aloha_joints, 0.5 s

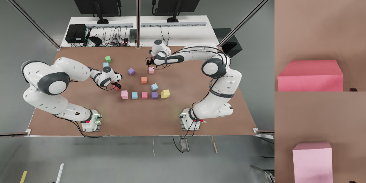R joints 2 36 36 -99 -27 127 56, 554 -160 111, 0 -1 -100, -10 -99 1, 85. L joints -16 8 -20 -152 7 162 -11, 334 273 35, -1 -1 -100, -53 -85 2, 86. Camera -110 30 1031, 36 0 -93, -1 -100 0
[-0.280, 0.146, -0.345, -2.661, 0.123, 2.820, -0.185, 1.00, 0.043, 0.626, 0.625, -1.721, -0.464, 2.209, 0.972, 0.99]

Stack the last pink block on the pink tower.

[-0.307, 0.182, -0.313, -2.627, 0.198, 2.815, -0.261, 0.18, 0.038, 0.626, 0.629, -1.722, -0.454, 2.211, 0.966, 1.00]
